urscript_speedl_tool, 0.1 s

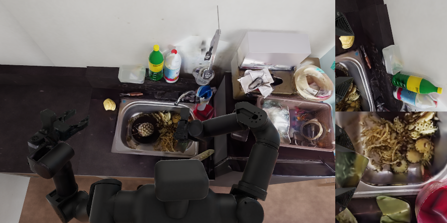R 113 1209 310, 12 99 7, 99 -11 -12, 62. L -389 948 358, 36 56 74, 91 -4 -41, 71. Camera 1329, 1 93 37, 100 -1 0

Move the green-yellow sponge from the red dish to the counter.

speedl(in_tool([-0.291, -0.149, 0.025, 0.32, -0.74, -0.11]), a=5) # right
rq_move(142) # right
speedl(in_tool([0.000, 0.000, 0.000, 0.00, 0.00, 0.00]), a=5) # left
rq_move(81) # left
